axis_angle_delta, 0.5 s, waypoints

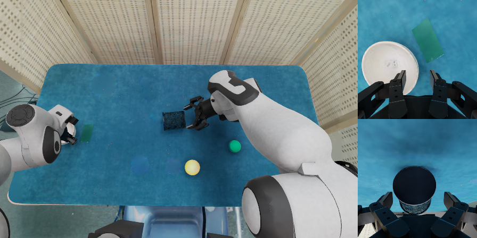R 572 11 73, -20 72 -66, -97 -26 2, 85. L 413 506 81, 7 16 -98, -39 -91 -17, 41. Camera 250 4 884, 36 5 -93, 13 -99 0

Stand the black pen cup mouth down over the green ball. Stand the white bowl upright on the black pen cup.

right position: -0.1 3.3 -3.7; rotation: -0.35 -0.78 -0.52 1.0
left position: 0.4 0.5 -2.1; rotation: 0.65 0.64 -0.41 0.4
